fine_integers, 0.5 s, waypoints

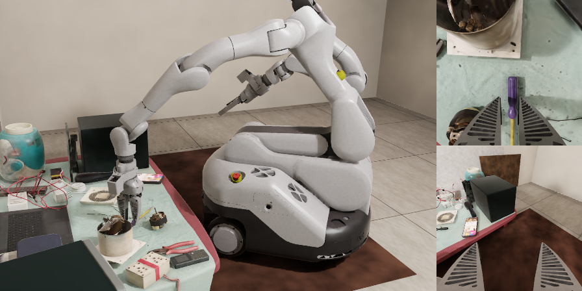R 348 -283 295, 79 -3 -62, -1 -100 3, 119. L 510 397 38, -1 0 -100, 99 -10 -1, 34. Base. Camera -269 1819 913, 28 -90 -34, -96 -30 0
34802,-28339,29535,27920,51,13602,11893,51045,39664,3822,-23286,-21021,140,3429,0,0,0

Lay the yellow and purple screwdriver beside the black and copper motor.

34805,-28330,29518,27915,53,13616,11893,51658,39718,13078,-23324,-21124,27,3607,-1,0,-6
